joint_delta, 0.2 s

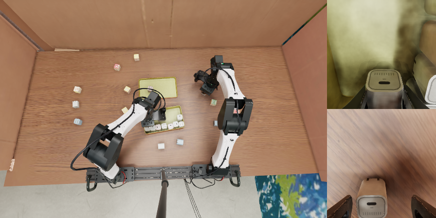R joints -3 131 107 -65 -5 -56, 452 -266 42, 7 7 -100, 80 -60 1, 60. L joints -32 107 68 -51 -1 50, 277 77 32, -1 1 -100, -99 -13 0, 29. Camera 65 1 932, 29 -1 -96, -4 -100 0

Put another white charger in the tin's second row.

R505505489498506510501 L499476461508502494490
